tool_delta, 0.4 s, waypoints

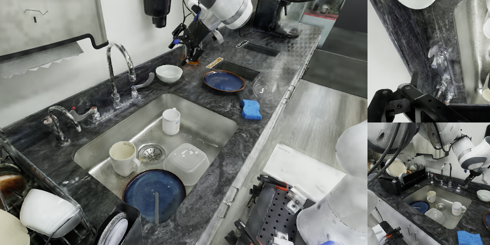R -11 334 796, -59 80 3, 54 43 -72, 88. Camera 531, 4 65 76, 100 -6 0

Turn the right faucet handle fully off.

R499497501500500500499
